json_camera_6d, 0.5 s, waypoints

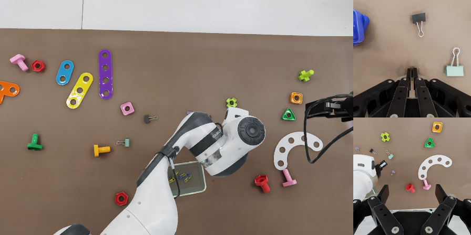R 357 -2 554, -4 17 98, 100 9 2, 87. L 166 85 873, -3 16 99, 85 -51 11, 7. Camera 883, 3 -15 -99
{"right": {"position": [0.357, -0.002, 0.554], "rotation": [0.082, -0.982, 0.172, 0.996, 0.088, 0.023], "gripper": 0.087}, "left": {"position": [0.166, 0.085, 0.873], "rotation": [-0.520, -0.846, 0.120, 0.854, -0.510, 0.105], "gripper": 0.007}}

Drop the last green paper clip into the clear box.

{"right": {"position": [0.357, -0.002, 0.554], "rotation": [0.082, -0.982, 0.172, 0.996, 0.087, 0.023], "gripper": 0.088}, "left": {"position": [0.160, 0.086, 0.829], "rotation": [-0.515, -0.848, 0.122, 0.857, -0.506, 0.103], "gripper": 0.000}}
